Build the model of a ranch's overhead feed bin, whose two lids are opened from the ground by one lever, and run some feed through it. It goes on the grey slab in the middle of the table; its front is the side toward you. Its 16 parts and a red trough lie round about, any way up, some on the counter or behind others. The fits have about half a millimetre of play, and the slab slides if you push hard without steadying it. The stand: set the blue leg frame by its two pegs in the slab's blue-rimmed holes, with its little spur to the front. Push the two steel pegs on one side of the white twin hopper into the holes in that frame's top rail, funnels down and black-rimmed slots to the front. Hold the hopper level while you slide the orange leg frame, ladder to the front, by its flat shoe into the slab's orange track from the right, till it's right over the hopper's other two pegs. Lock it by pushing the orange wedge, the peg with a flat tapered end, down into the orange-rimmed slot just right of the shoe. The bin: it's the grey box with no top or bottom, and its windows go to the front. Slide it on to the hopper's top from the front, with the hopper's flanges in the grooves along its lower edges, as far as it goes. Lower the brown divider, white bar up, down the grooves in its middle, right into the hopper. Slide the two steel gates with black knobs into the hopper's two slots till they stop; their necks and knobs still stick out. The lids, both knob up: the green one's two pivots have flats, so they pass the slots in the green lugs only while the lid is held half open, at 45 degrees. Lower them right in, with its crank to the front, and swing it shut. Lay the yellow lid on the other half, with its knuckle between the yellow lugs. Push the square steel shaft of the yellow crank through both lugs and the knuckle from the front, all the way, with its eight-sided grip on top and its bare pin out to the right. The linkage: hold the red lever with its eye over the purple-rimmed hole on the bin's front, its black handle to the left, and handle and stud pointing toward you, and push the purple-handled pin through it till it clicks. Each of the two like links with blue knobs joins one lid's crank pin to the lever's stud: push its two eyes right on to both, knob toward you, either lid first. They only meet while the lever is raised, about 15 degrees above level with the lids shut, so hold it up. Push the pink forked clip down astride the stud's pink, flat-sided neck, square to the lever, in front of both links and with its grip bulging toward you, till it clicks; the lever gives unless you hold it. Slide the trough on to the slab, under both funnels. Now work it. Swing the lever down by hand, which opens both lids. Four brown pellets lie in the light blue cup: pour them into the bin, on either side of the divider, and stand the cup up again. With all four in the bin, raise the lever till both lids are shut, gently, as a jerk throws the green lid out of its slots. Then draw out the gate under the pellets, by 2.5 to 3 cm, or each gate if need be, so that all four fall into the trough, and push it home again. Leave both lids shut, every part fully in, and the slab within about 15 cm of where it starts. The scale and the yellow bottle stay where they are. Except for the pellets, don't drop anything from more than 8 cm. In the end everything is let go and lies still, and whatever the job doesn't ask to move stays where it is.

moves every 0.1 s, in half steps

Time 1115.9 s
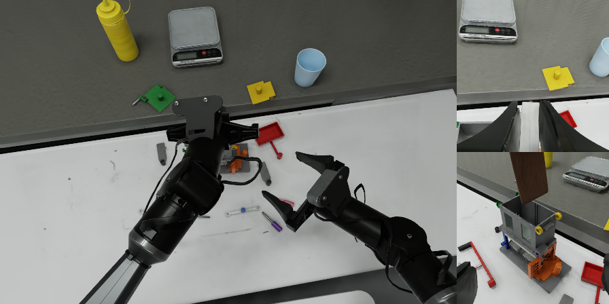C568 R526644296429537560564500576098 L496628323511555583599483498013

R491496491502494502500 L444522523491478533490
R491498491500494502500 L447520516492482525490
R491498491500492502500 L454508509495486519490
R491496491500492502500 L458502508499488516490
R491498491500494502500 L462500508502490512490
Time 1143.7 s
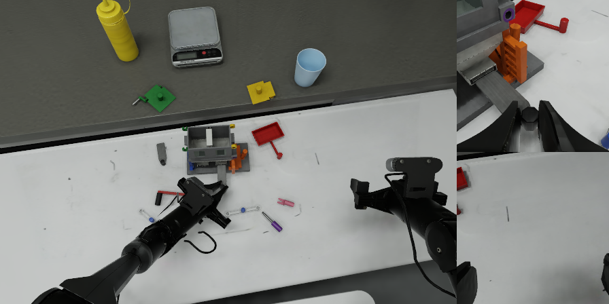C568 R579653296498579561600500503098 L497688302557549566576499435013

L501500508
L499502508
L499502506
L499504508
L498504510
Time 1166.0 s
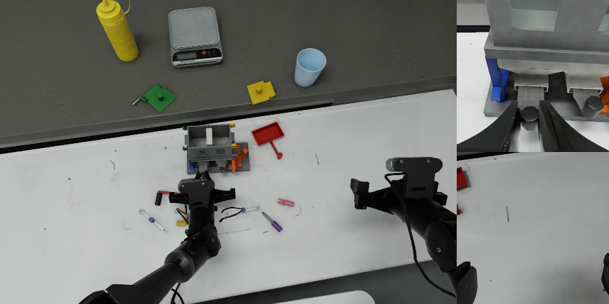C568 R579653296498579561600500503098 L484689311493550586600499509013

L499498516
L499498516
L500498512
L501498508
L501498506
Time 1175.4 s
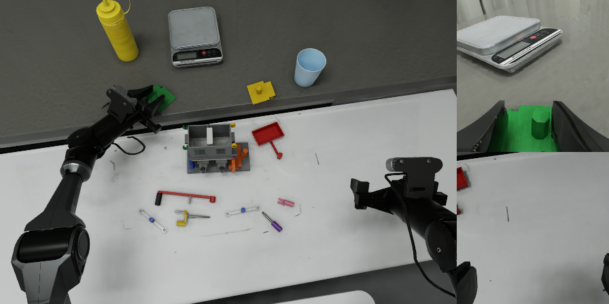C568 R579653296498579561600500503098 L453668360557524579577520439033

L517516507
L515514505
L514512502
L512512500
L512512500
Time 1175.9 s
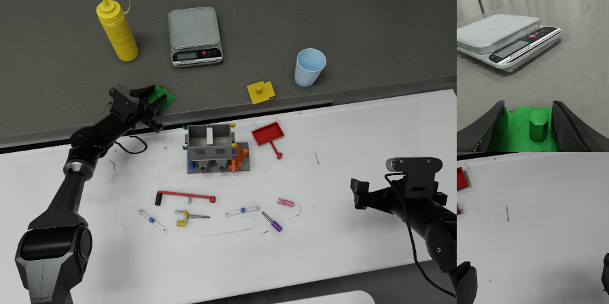C568 R579653296498579561600500503098 L454669360557524579577519439033

L510510500
L506506499
hold
hold
hold
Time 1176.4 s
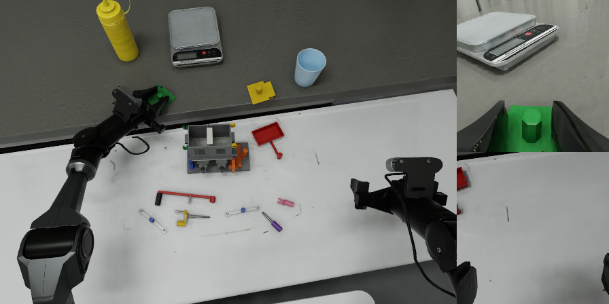C568 R579653296498579561600500503098 L455670360557525578576519438033

L500500500500500500467
L500500500500500500467
L500500500500500500482
L500500500500500500487
L500500500500500500486
L500500500500500500486
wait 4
L498490500
L498478500
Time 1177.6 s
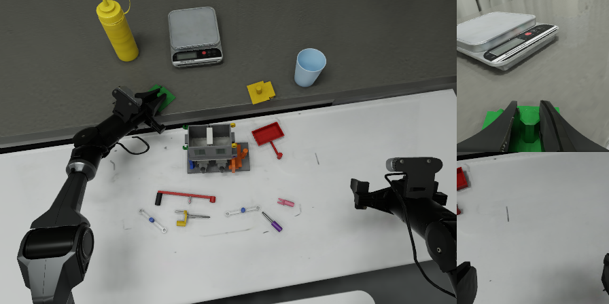C568 R579653296498579561600500503098 L455670360557525578576519438014

L501464496500498500490
L503450492500498498490
L514438478498490486490
L526434462496486475490
L534438455493480467490
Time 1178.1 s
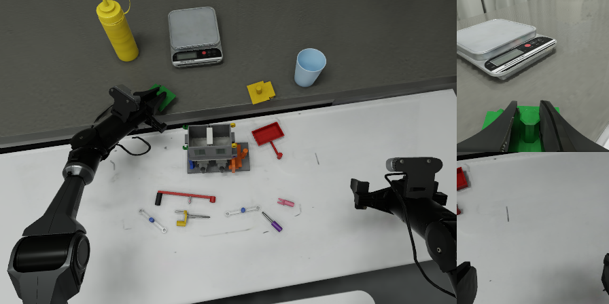C568 R579653296498579561600500503098 L457663357554524581581511442014

L534440455494476463490
L527444456492474460490
L525446457492474460490
L525450459492474460490
L524452461494476461490
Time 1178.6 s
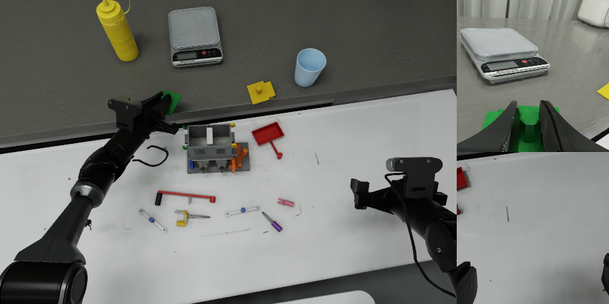C568 R579653296498579561600500503098 L462655348541519589591483462014

L526454462496478461490
L526454462496478463490
L528454462496480463490
L528454462498480463490
L528454464499482465490
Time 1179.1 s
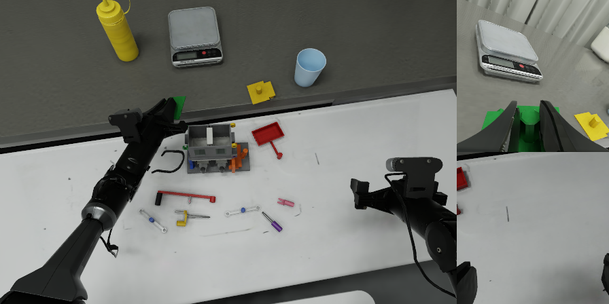C568 R579653296498579561600500503098 L466649341527518594588455483014

L528456464501482470490
L526458466502484474490
L525460468504484476490
L523466467503484478490
L523474469505486483490
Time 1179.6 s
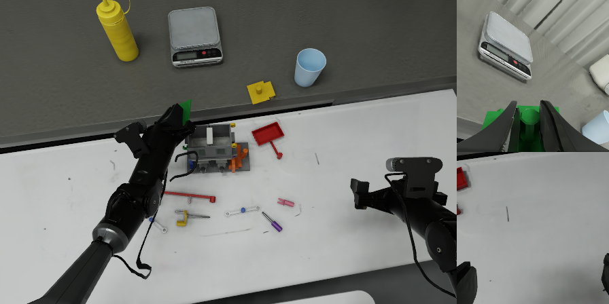C568 R579653296498579561600500503098 L471644334518520596577437499014

L515480480507490493490
L511486483509492497490
L508488485510492502490
L508488487512494504490
L508486491511494506490
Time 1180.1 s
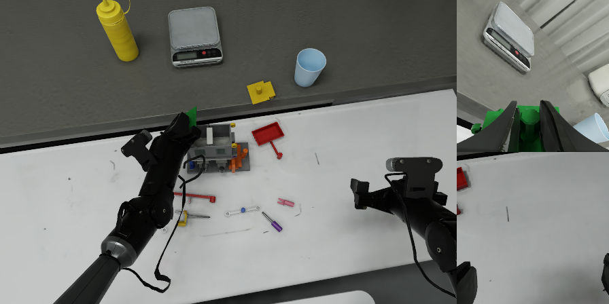C568 R579653296498579561600500503098 L475644328514523596568427508014

L505486493513496506490
L503486494513496508490
L500492498515498510490
L500498502514498512490
L499500504514500512490
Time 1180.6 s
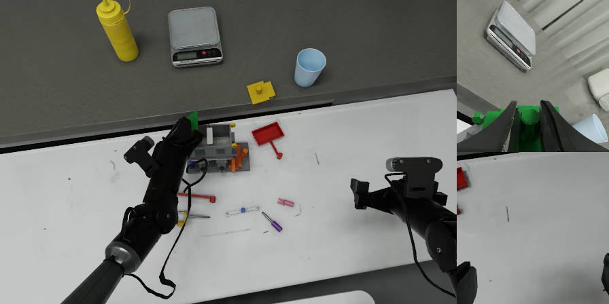C568 R579653296498579561600500503098 L475645326511523597566425510014

L499496506512500512490
L501496506512500514490
L501494506512502514490
L501494506512502516490
L499494508512502516490
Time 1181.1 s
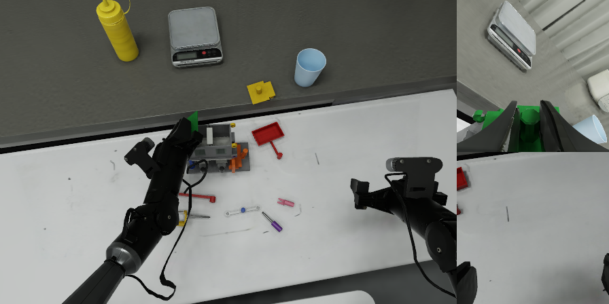C568 R579653296498579561600500503098 L475645326511522597565425510014

L499494508512502516490
L501496508512502514490
L501498506508502511490
L500498502505500507490
L500498500
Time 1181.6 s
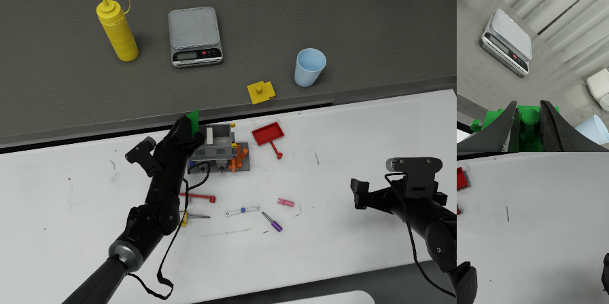C568 R579653296498579561600500503098 L475645327511518598570429505014

hold
hold
hold
hold
L500504502
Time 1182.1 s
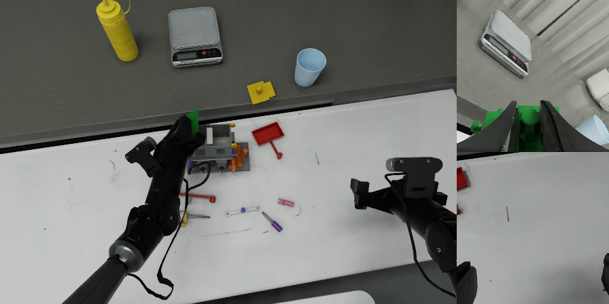C568 R579653296498579561600500503098 L475645327511518598571429505014

L498508502
L498510502
L498510502
L500510502
L500512502
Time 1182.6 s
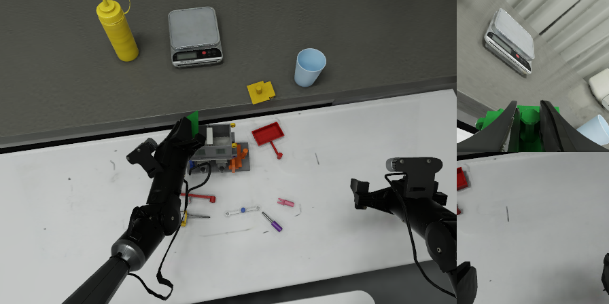C568 R579653296498579561600500503098 L475647327510518598571430506014

L500514502
L500514502
L500512500
L500512500
L500508500
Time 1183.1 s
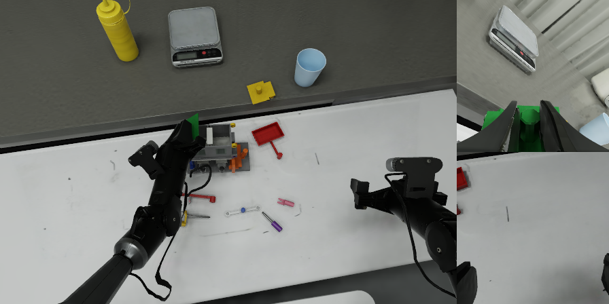C568 R579653296498579561600500503098 L475650327510518598571430506014

hold
hold
hold
hold
hold
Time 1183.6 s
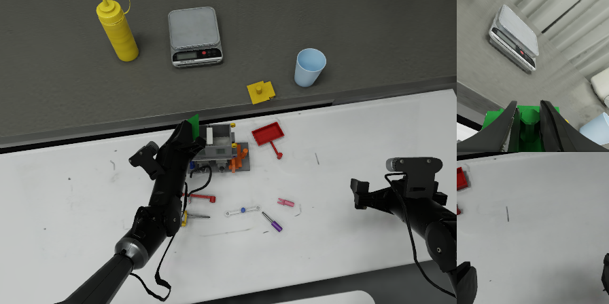C568 R579653296498579561600500503098 L475650327510518598571430506014

hold
hold
hold
L498500502
L498502502
L498502502
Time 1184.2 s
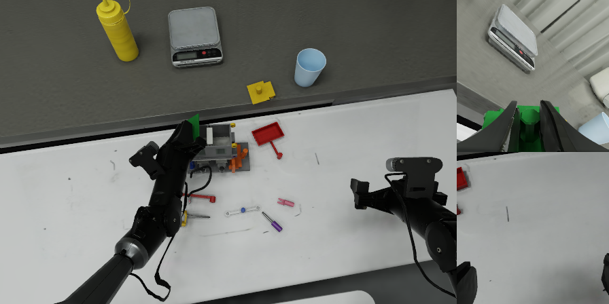C568 R579653296498579561600500503098 L475650327511518598570429505014

L498504502
L498506502
L498506502
L498506502
L497506504
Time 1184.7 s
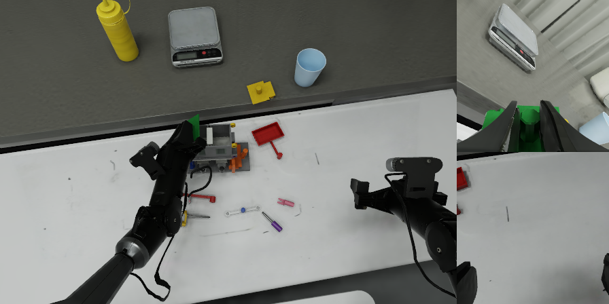C568 R579653296498579561600500503098 L475651327511518598570429505014

L497506504
L497510504
L498512502
L498514502
L498514502
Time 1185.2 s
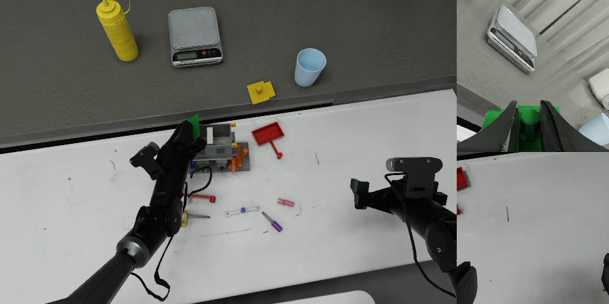C568 R579653296498579561600500503098 L475651327510516598570429504014

L498516502
L498518502
L500518502
L498518502
L498518502
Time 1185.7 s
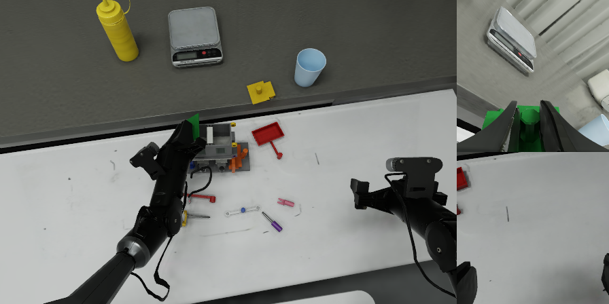C568 R579653296498579561600500503098 L475651327510516598570429504014

L498518502
L500516502
L500512500
L500506500
hold
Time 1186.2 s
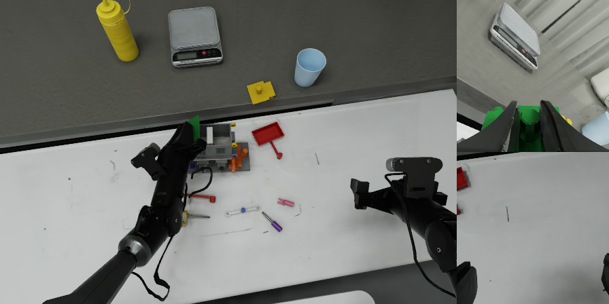C568 R579653296498579561600500503098 L475653327510517598571429505014

hold
L504502501498500510490
L506502501497502518490
L508504501496502528490
L510504502495500530490
L510504502497500532490
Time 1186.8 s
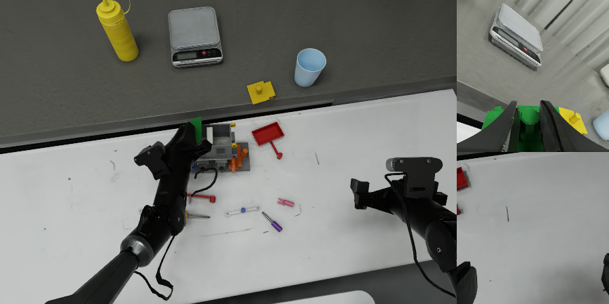C568 R579653296498579561600500503098 L477653327509520598579440505014

L508504501497498532490
L510504504497498532490
L510504504497498532490
L510504504497500532490
L510506504497500532490
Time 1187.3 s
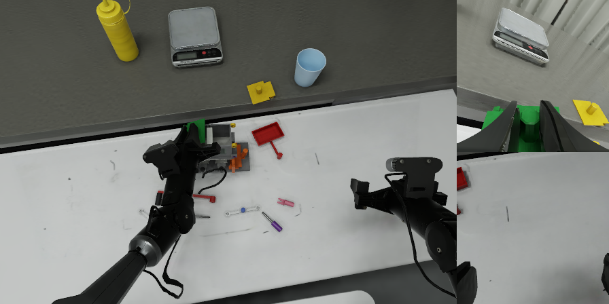C568 R579653296498579561600500503098 L478654327504523597590458506014

L510506504497500534490
L510506504497498534490
L508506501497498534490
L508506501499498532490
L508506501499500532490
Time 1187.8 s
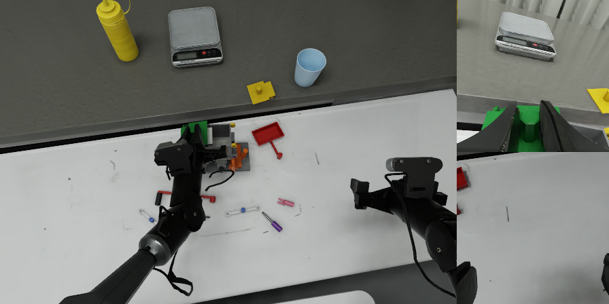C568 R579653296498579561600500503098 L480655327499525597598479506014

L508508503497500532490
L508508503497500532490
L508508503497498532490
L506506503498498522490
L504504501500500512490
